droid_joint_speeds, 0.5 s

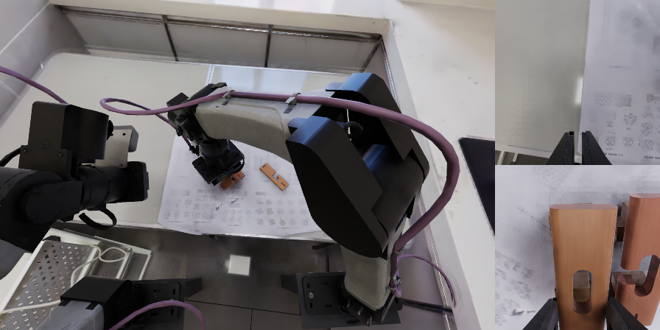R joints 45 122 89 -61 0 8, 272 42 46, -4 -5 -100, 61 -79 1, 28. L joints -8 55 41 -50 -4 -9, 227 210 145, 44 1 -90, 3 -100 0, 4. Camera 57 1 552, 44 -4 -90, -4 -100 3

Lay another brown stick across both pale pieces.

[0.00, 0.03, -0.05, 0.08, 0.00, 0.00, 0.82, 0.00, 0.00, 0.00, 0.00, 0.00, 0.00, 0.97]
